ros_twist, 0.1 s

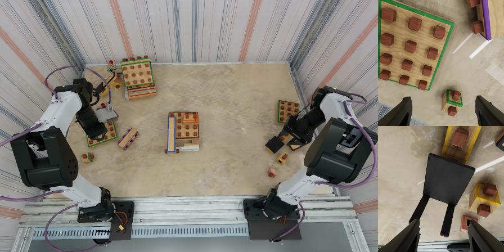R 243 -378 98, -7 34 -94, -59 -77 -24, 44. L 283 361 103, -2 9 -100, -76 -64 -4, 59. Camera -113 -6 845, 49 0 -87, -2 -100 -1

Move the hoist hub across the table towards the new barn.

right_twist: {linear: {x: -0.056, y: -0.034, z: -0.044}, angular: {x: -0.22, y: 0.26, z: -0.29}}
right_gripper: {position: 0.044}
left_twist: {linear: {x: -0.098, y: 0.097, z: -0.048}, angular: {x: -0.03, y: 0.08, z: -0.46}}
left_gripper: {position: 0.059}
